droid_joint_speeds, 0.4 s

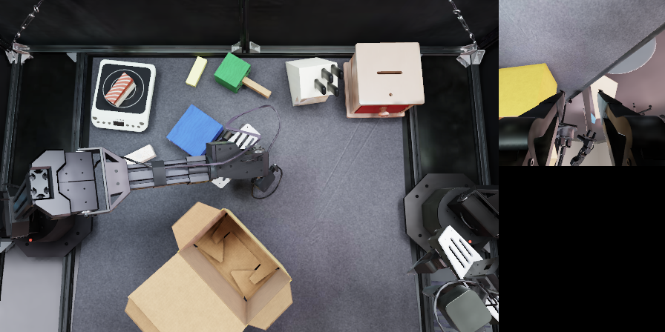R joints 41 -53 44 -5 69 6, -116 -305 234, -29 40 -87, -82 -58 0, 33. L joints 10 38 -14 22 90 41, 163 78 31, 29 44 -85, 83 -56 -2, 24. Camera -3 -1 857, 14 0 -99, 0 -100 0

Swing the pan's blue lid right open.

[0.00, 0.00, -0.01, 0.00, 0.01, 0.00, 0.38, -0.04, 0.07, -0.15, -0.03, 0.08, -0.03, 1.00]
